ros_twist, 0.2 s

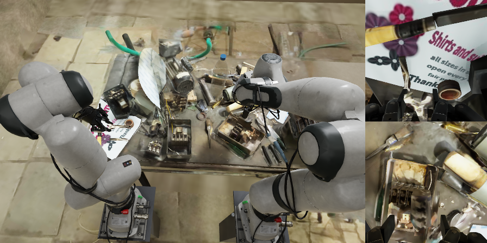R 418 -253 184, -1 2 -100, 89 -46 -1, 68. L 357 446 83, -3 -55 -83, 100 0 -4, 40. Camera -197 24 1115, 50 3 -86, 5 -100 -1

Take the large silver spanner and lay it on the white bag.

right_twist: {linear: {x: 0.001, y: -0.005, z: -0.013}, angular: {x: 0.00, y: 0.00, z: 0.00}}
right_gripper: {position: 0.068}
left_twist: {linear: {x: -0.003, y: 0.017, z: -0.072}, angular: {x: -0.02, y: -0.01, z: 0.00}}
left_gripper: {position: 0.000}
